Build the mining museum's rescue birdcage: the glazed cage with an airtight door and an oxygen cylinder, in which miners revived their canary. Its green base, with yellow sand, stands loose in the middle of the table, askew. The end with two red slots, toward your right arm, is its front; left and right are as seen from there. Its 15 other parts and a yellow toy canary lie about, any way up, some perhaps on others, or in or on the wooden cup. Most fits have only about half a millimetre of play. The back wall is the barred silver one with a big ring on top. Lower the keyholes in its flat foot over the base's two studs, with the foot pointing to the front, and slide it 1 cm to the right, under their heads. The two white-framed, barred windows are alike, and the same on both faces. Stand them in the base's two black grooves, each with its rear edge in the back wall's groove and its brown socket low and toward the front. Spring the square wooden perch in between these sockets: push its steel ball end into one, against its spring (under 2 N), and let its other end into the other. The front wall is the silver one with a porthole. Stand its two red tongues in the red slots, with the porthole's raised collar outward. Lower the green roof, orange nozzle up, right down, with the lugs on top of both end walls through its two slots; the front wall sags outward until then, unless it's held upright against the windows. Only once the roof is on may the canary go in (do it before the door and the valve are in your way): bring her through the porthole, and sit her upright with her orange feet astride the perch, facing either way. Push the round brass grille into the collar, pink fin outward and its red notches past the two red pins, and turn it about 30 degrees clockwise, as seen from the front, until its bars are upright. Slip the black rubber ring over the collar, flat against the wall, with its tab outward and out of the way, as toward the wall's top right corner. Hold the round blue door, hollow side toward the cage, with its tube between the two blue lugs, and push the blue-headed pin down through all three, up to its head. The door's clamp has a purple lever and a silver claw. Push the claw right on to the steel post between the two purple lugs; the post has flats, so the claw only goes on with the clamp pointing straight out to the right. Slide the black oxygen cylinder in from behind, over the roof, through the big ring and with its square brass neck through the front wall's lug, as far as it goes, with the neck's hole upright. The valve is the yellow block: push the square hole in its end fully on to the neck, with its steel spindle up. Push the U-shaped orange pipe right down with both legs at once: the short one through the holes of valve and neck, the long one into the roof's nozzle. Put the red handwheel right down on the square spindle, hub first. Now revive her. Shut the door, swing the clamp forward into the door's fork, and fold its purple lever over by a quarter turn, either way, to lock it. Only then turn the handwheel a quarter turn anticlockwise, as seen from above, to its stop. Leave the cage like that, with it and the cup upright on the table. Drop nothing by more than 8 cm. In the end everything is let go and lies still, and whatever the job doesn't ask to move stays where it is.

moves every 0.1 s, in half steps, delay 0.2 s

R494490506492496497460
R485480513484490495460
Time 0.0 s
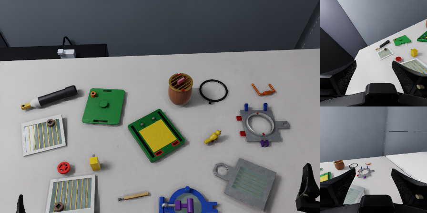C554 R586629302517509598598504483100 L416637293476523594587549510100

R476470524475482490475
R469464532467478483494
R467470537464476479500
R467478541464474479500
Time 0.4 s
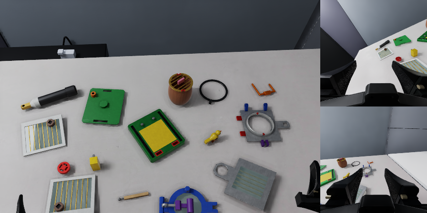C554 R584626304511518598599502489061 L416637293476523594587549510100

R464490543464474479500
R464496543464474477500
R462504543464472477500
R461510541464472479500
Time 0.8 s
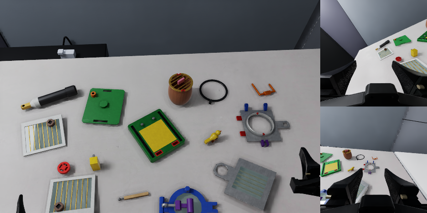C554 R578622311500537593599490504060 L416637293476523594587549510100

R457518539463472481500
R455524537465472481500
R455532535465472481500
R455536533465472481500
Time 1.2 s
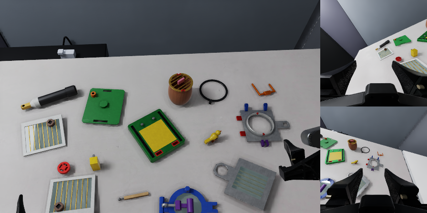C554 R572624317492556583596482522060 L416637293476523594587549510100

R456542529466470479500
R456546525466470479500
R456552519466470479500
R457556517465472481500
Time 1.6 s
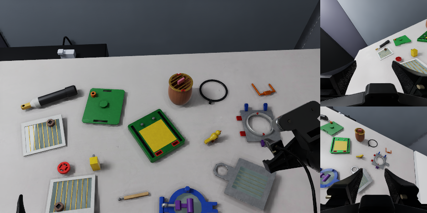C554 R564630323486572568589479541060 L416637293476523594587549510100

R457560513463472481500
R459564509463470481500
R460566503465470481500
R460570499465470481500
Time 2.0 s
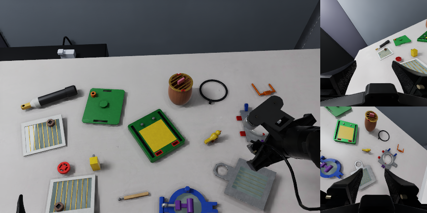C554 R557640325485586549579480558060 L416637293476523594587549510100

R462572493463472483500
R465570489465474483500
R477550490475480488500
R481544490479484490500
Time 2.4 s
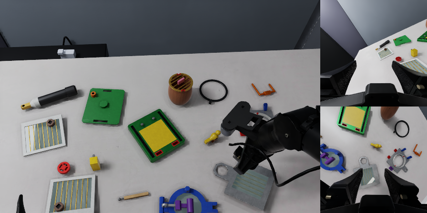C554 R551651325488595529566486574060 L416637293476523594587549510100

R483540491481484490500
R483540489481486490500
R487534489483488493500
R491524491486490495500
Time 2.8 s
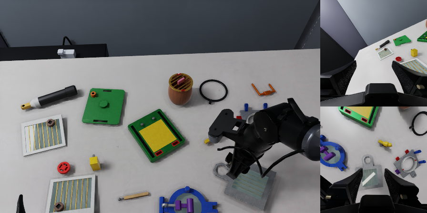C554 R548659324492598517559491581060 L416637293476523594587549510100

R493520493488492495500
R493518493490492495500
R493518491490494495500
R493518491490494495500
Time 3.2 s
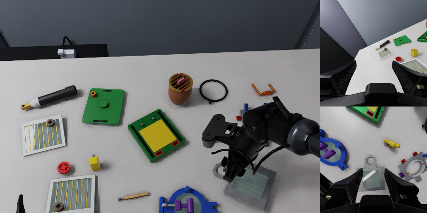C554 R546663323494599510554495584060 L416637293476523594587549510100

R495518492488492495500
R495518492490492495500
R496512494492494497500
R498506496494496498500
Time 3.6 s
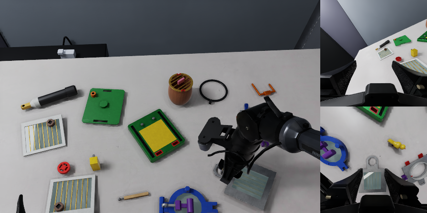C554 R545665322496600506552497585060 L416637293476523594587549510100

R498504498
R498502498
R500502496
R500502496
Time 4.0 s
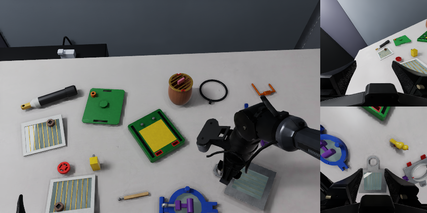C554 R545666322496600504551498586060 L416637293476523594587549510100

hold
hold
hold
hold
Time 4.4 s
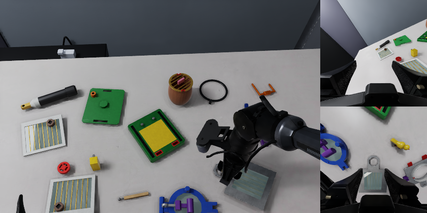C554 R545666321497600503550499586060 L416637293476523594587549510100

hold
R500512500
R500524498498500498500
R502536498
R502540498500500498500
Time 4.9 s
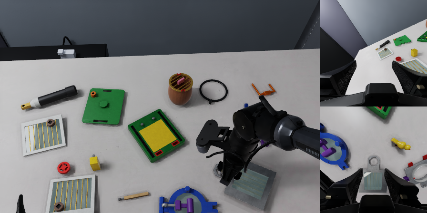C554 R545667321497600502550499587060 L416637293476523594587549510100

R502538500
R502528500502500498500
R502524500
R502522500
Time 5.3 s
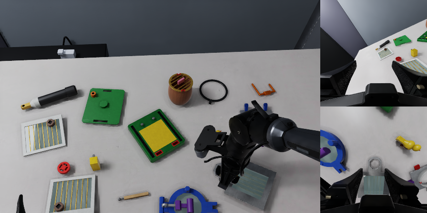C554 R545672321498600501549500587060 L416637293476523594587549510100

R504522500
R504522500
R504520500
R504518500
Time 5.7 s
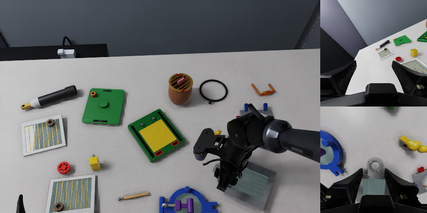C554 R545676321499600501549500587060 L416637293476523594587549510100

R502512500
R502508500
R502504500
R504504500
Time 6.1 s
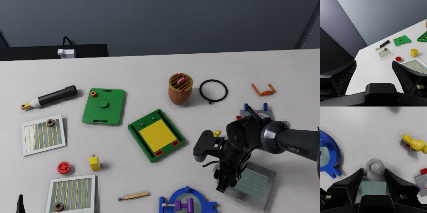C554 R545678321499600501549500587060 L416637293476523594587549510100

R504504500
R504504500
hold
hold
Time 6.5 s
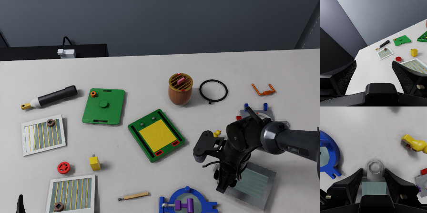C554 R545678321499600501549500587060 L416637293476523594587549510100

hold
hold
R502500500500500500460 L505480508501506508460
R502500500500500500460 L513458515505512514460
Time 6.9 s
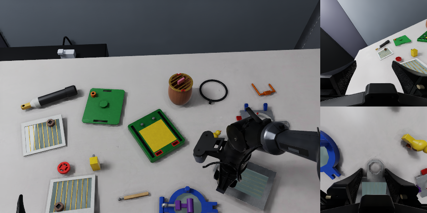C554 R545678321499600501549499587060 L416637293476523594587549510100

R502492500500500500460 L520434526508518525460
R502484500500500500460 L530420532510524531460
R502480500500500500460 L528430530508522527470
R500462500502494498460 L534426533510524529487
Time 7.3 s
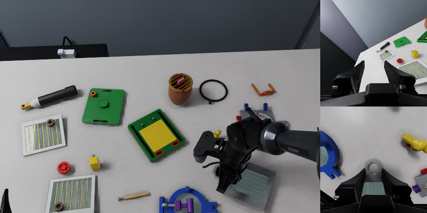C554 R545678321499600502549499587042 L417631295479520596583555507046

R498444496504490498490 L539422537511526533500
R495440492510478499490 L545416542513528537500
R489444487514466497490 L549418542513530537500
R491460487512468497490 L540440531510524527500
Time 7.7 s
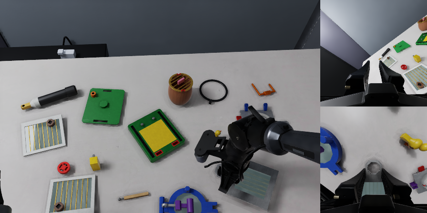C554 R546674320500600502547498588042 L422619300488512598573568501024

R493466483512466495490 L544446530510524527500
R494464479514462495490 L549444534510526529500
R493468485512468497490 L542454527508522525500
R493466485514466497490 L548452528510524527500
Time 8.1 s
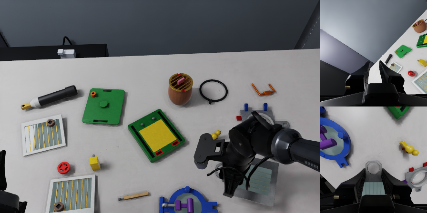C554 R545669318501600508532492594042 L427608305498506600561580496024

R491462485516462497490 L554450532512526529500
R491468489514468499490 L544460526510522523500
R489466489514466499490 L552460526512524525500
R489462487516460497490 L562458529512526529500
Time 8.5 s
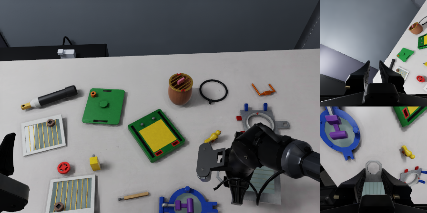C554 R545665314501599514515486598042 L434600310509501600547588494024

R487456483520454498490 L574454534513532533500
R487454483522452498490 L580456534515534535500
R487454481522452498490 L584462531515534533500
R487454481522450496490 L588466529517534535500
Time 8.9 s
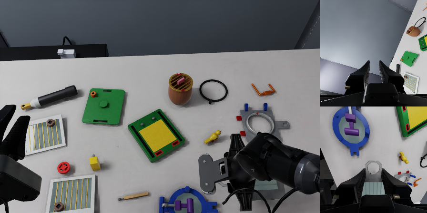C554 R544661311499598521495479598042 L442594315522498597532595495024

R487454481522450496490 L588472527517534533500
R485454483522450496490 L588476525518534531500
R487454481520450496490 L591482519516536529500
R488454479520452496490 L595488516516538531500
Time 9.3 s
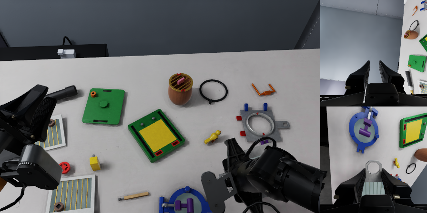C554 R542655308495595530470470591042 L455588320540496592511599499024

R490454479520452496490 L595496512516538531500
R492454477520452496490 L598502510518538529500
R490454477520450496490 L598508506518538529500
R490456475521450494490 L598512504518538529500
